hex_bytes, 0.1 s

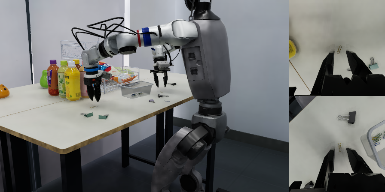R 82 317 1431, 8 94 -34, -97 1 -22, 31. L -197 317 1179, 6 100 5, 76 -1 -65, 31. Camera 351, 0 25 97, 100 0 0

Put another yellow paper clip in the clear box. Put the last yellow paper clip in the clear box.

8008008008008008009E58048018018008008009EB
